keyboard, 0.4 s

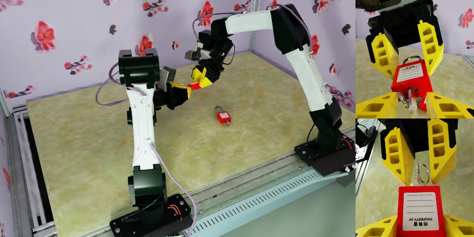R 73 552 983, -53 55 -64, -49 41 77, 38. L 27 555 952, 86 -3 51, 50 -16 -85, 26. Camera 693, 0 58 81, 100 0 0

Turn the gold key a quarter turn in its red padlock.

R> a8 f7 s2 i1 q1 j1 x38 L> a40 s18 q2
